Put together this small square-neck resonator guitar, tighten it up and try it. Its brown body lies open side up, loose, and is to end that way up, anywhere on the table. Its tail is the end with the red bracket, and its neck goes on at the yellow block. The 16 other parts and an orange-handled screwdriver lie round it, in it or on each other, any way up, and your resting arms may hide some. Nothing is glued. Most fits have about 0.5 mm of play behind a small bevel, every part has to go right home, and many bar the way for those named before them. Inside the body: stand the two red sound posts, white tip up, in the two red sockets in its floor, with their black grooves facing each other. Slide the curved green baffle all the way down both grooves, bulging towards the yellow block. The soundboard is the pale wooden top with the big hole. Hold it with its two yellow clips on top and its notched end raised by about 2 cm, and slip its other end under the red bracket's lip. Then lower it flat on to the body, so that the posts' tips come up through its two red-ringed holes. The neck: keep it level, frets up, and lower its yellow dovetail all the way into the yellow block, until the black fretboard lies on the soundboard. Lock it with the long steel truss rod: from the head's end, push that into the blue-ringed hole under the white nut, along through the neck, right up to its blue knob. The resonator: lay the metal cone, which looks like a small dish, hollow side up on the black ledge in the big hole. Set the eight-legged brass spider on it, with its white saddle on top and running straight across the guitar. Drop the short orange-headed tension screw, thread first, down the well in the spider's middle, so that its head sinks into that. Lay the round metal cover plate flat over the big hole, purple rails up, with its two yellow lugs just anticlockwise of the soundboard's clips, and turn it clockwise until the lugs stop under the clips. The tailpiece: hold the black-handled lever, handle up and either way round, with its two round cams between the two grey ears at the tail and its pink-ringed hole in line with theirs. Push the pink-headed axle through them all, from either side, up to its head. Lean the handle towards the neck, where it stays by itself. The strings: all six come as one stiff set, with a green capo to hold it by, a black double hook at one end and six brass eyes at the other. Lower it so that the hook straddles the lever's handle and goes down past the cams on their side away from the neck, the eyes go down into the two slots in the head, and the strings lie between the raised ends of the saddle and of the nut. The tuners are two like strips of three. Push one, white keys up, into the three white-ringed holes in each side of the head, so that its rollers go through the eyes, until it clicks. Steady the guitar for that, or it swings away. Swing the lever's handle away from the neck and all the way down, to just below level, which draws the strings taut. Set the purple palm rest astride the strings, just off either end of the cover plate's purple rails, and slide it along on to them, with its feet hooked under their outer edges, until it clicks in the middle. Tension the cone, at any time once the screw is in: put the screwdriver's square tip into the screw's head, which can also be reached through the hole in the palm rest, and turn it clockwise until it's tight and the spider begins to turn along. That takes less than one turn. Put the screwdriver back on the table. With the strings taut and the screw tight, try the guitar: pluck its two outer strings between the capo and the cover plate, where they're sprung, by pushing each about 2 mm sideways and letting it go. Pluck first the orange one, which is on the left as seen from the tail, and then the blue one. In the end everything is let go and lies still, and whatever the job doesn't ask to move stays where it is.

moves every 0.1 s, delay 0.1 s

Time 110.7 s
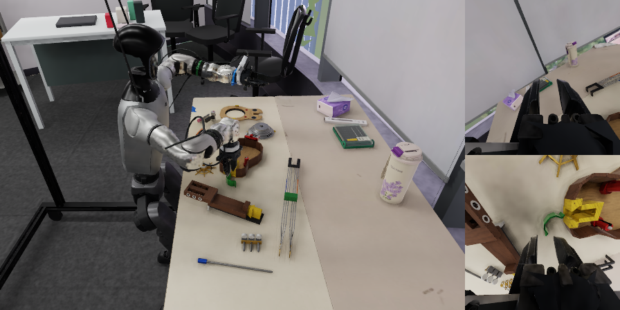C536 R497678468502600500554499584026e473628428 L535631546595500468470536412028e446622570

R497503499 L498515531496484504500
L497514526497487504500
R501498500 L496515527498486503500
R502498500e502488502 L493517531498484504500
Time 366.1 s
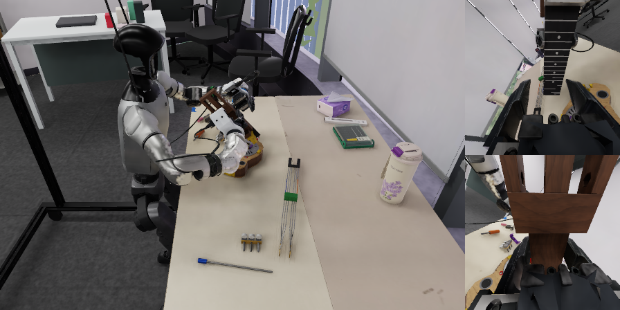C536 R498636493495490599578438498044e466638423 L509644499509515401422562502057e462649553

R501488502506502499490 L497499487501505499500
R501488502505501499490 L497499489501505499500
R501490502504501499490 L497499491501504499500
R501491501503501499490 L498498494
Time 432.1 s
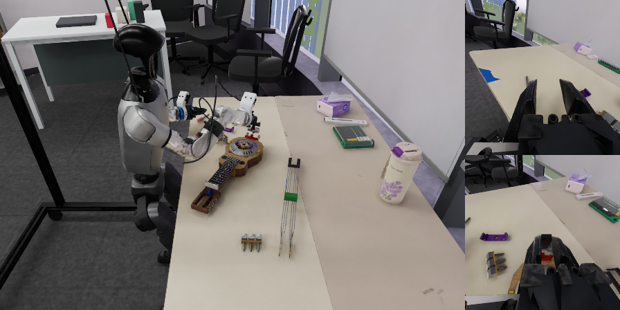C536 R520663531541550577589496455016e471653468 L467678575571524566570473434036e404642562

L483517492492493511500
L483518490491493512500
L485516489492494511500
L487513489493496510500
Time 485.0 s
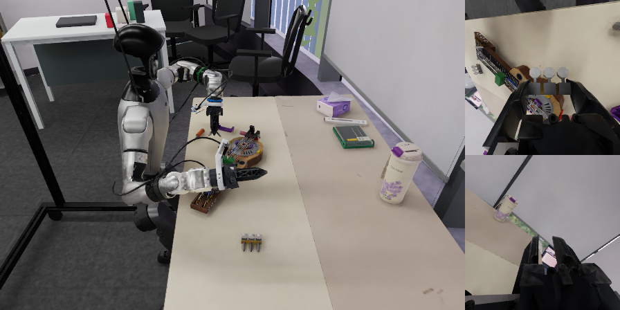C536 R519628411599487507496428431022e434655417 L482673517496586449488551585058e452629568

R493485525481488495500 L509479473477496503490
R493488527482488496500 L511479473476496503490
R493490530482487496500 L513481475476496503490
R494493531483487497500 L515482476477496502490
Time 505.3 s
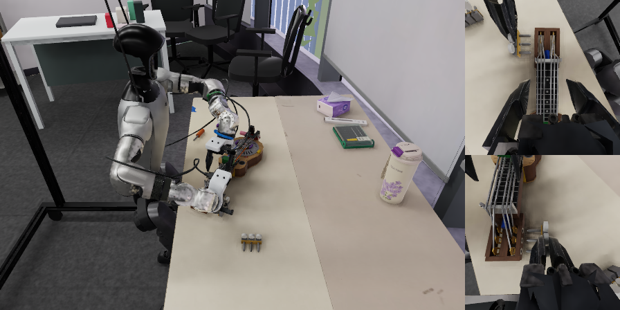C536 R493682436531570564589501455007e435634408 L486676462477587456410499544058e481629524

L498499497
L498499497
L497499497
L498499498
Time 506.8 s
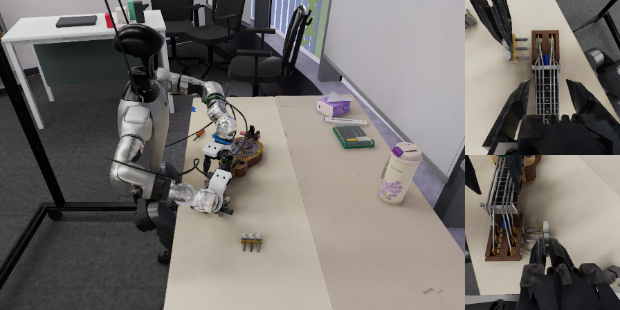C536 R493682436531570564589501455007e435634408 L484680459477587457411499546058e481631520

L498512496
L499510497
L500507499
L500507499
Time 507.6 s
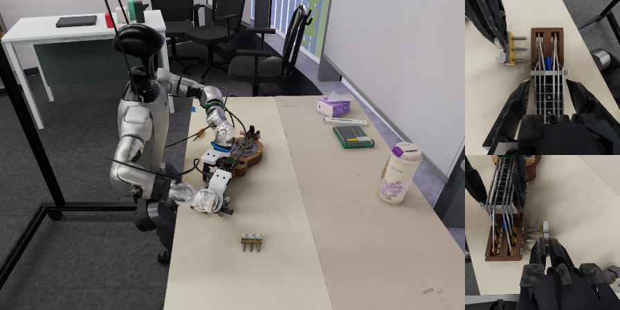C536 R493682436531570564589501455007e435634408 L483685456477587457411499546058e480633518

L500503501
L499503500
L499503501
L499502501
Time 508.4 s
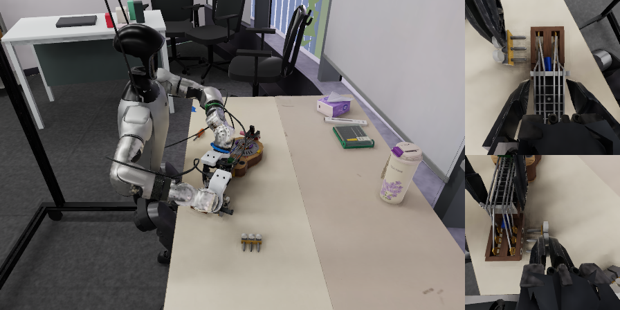C536 R493682436531570564589501455007e435634408 L483685456477587457411499545058e480634518

L501500500500500500470
L500500500500500500482
L500500500500500500486
L500500500500500500485
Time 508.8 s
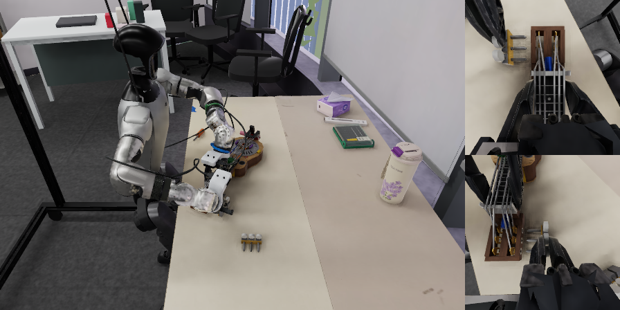C536 R493682436531570564589501455007e435634408 L483685456477587457411499545044e480634518

L500500500500500500485
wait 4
R498500501
R496501502500500499494
R495500504
R497497505
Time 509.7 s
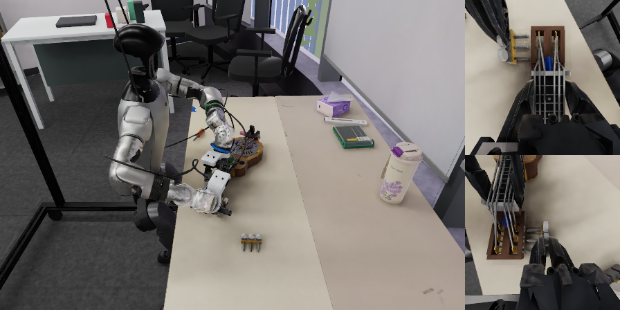C536 R491683437531571563589501455007e434633408 L483685456477587457411499545044e480634518

R498497504
R498497503
R498498503
R497498504
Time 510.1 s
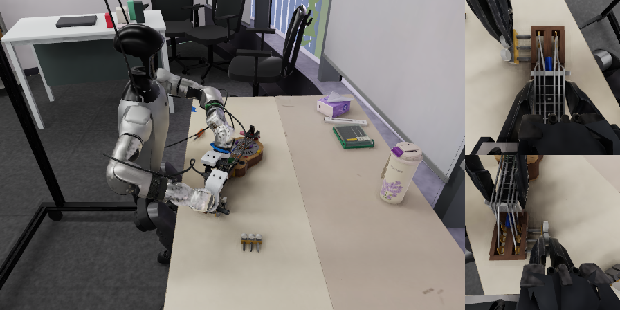C536 R491683437533571563589499454007e433632408 L483685456477587457411499545044e480634518

R496499505
R495499505
R494500504
R493500504
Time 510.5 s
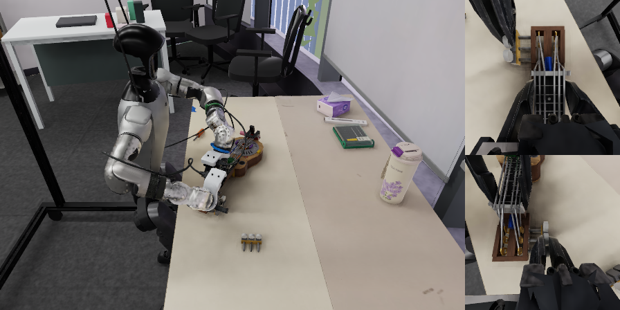C536 R490683438533570563589499454007e432631408 L483685456477587457411499545044e480634518

R492500504
R491500505
R490500506
R491500506
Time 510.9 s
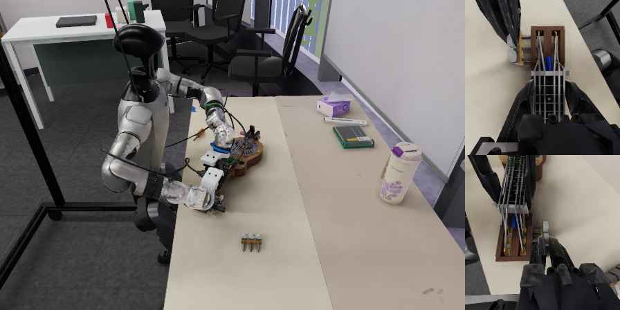C536 R487683439534570563589499454007e431630408 L482685457477587457411499546044e480634518

R492500505
R492500505
R495500504
R496500503
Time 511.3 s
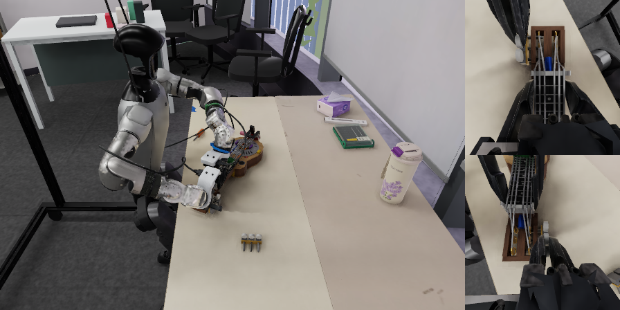C536 R485683440533570563589499454007e430628408 L482685457477587457411499546044e480634518

R498500502
R498500501
hold
R498500501
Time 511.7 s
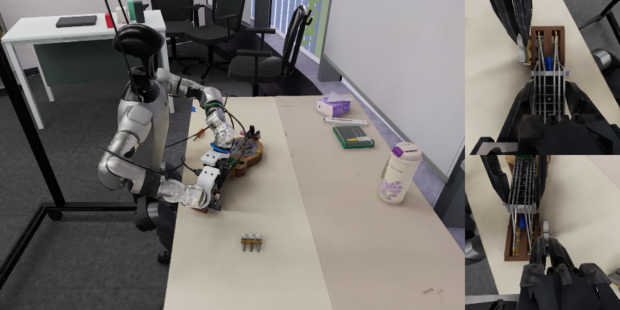C536 R485683440533570563589499455007e430628408 L482685457477587457411499546044e480634518

hold
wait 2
R498500502
R496500503
R496500503
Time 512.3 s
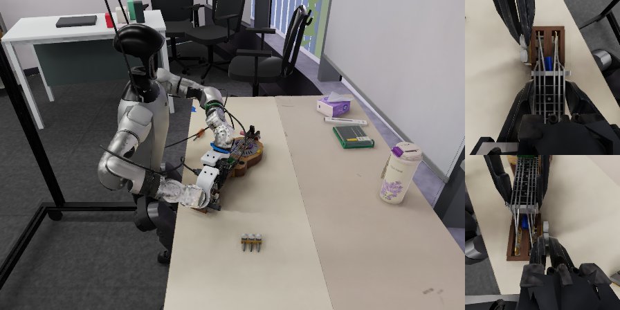C536 R484683441533570563589499455007e429628408 L482685456477587457411499546044e480634518

R494500504
R494500504
R495500503
R496501503
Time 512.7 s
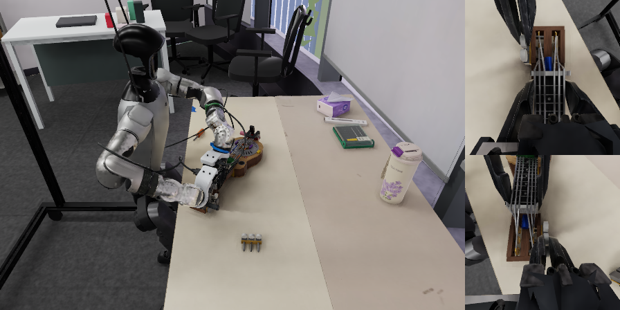C536 R484682441534570562588498453007e428627408 L482685457476587457411499546044e480634518

R497501503
R496501503
R496501503
R497501503
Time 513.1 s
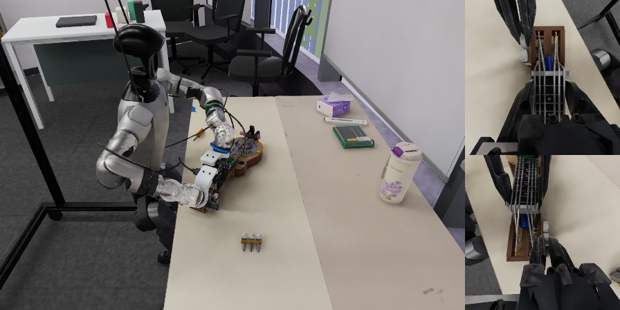C536 R484682441534570562589498454007e429627408 L482685457476587457411499546044e480634518

R497501503
R498501502501499501515
R499501501501499501515
R500501501501499501512
R503500499
R503501498
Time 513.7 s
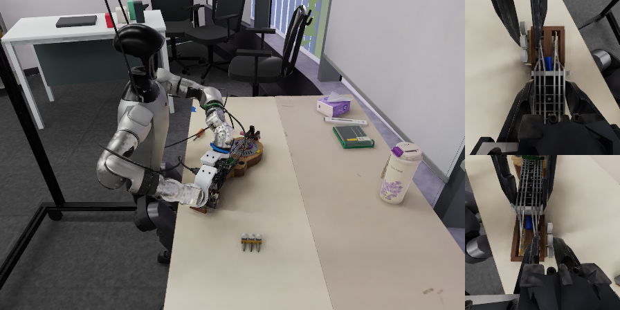C536 R483682442531570565590500457020e429627408 L482685456477587457411499546044e480634518

R503501497
R503501497
R503501497
R502500498
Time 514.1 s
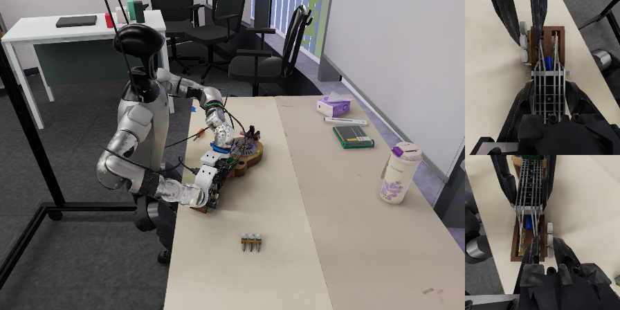C536 R483683442531570564590500456021e429627408 L482685456477587457411499546044e480634518

hold
hold
hold
hold
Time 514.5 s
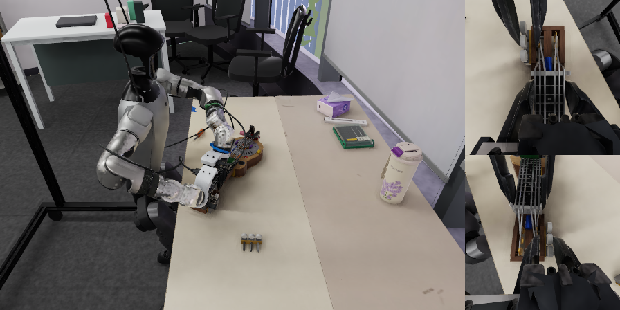C536 R483683441532570564589500455021e429627408 L482685456477587457411499546044e480634518

hold
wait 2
R498495496
R496491491
R496486488
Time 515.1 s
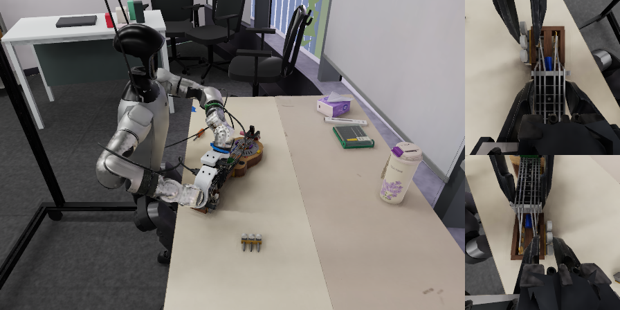C536 R482682440532571563589501454021e428626408 L482685456477587457411499546044e480634518

R497483488
R498479485501501497500
R499476482501503497500
R507479481502509497500
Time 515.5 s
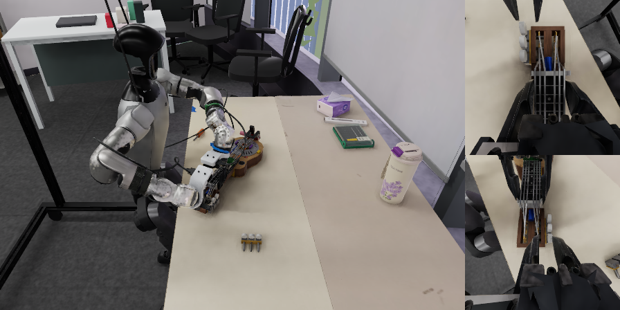C536 R479677435533570564588502453021e424623408 L482685456477587457411499546044e480634518

R514484482503515497500
R517490483505519498500
R517494483506521498500
R517496482506522498500
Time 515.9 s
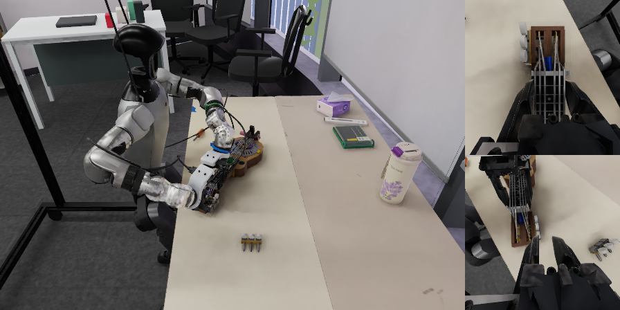C536 R484673429546566559578502437021e421624408 L482685456477587457411499546044e480634518

R518497482506522497500
R517499481506522497500
R517500480506522497500
R514503480506522498500
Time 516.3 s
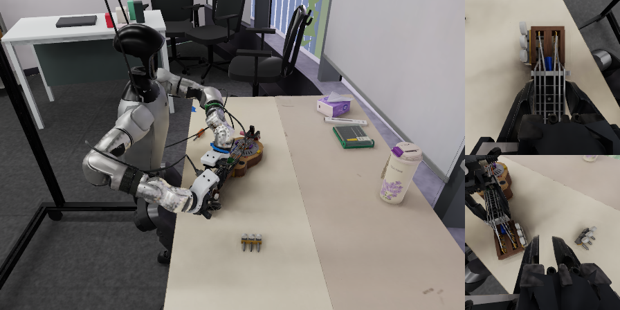C536 R491672423563560549559504419021e420626409 L482685456477587457411499546044e480634518

R515504480506521498500
R514506480506521498500
R514507479506522498500
R513510480507522498500
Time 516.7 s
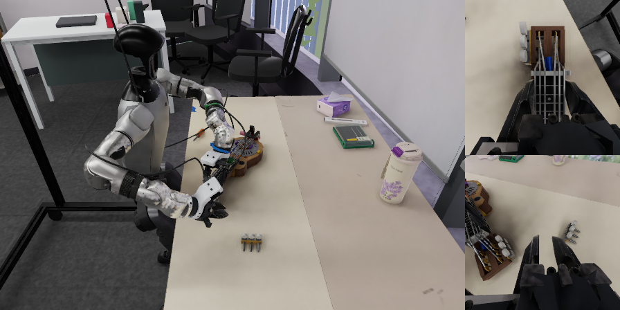C536 R496673416576554535537508407021e420630409 L482685456477587457411499546044e480634518

R514511480507521498500
R513513482506520499500
R510514485505517500500
R508513489504514501500
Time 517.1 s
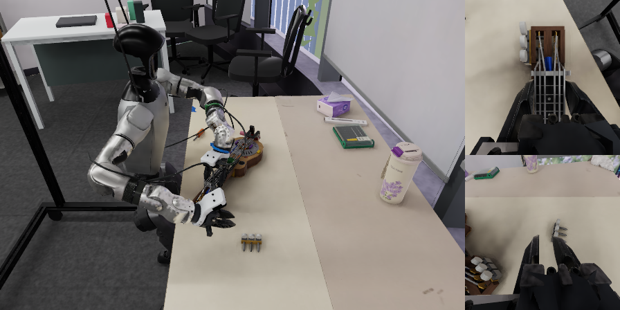C536 R502676410585549519513514402021e421635409 L482685456477587457411499546044e480634518

R504509493502508501500
R503507495502507501500
R504506496502506500500
R505506497502507500500
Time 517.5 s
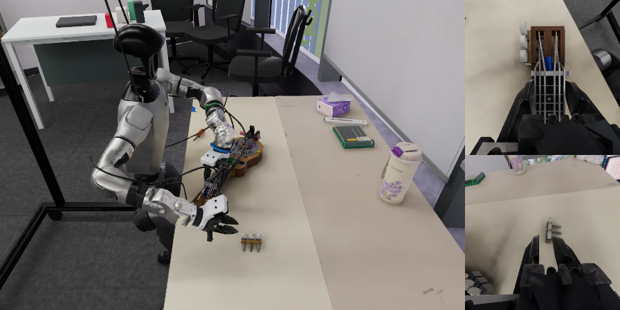C536 R503678407586549512503517402021e422638410 L482685456477587457411499546044e480634518

R505507497502507501500
R505507497502506501500
R505507497502506500500
R503505497501504500500
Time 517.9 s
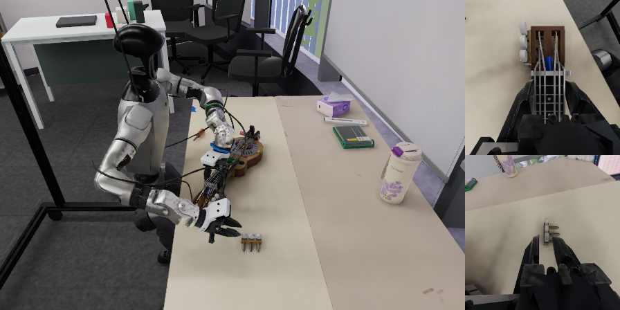C536 R505680406587549506495520402021e423641411 L482685456477587457411499546044e480634518

R501503499
hold
hold
hold
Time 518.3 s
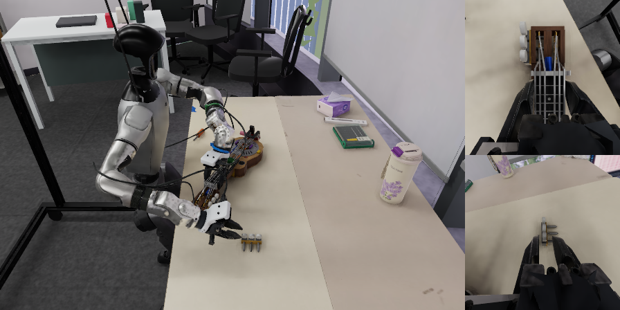C536 R505681405587549504493520402021e423642411 L482685456477587457411499546044e480634518

R501500501499500500508
R501499501499500500508
R501499501500499500505
hold
hold
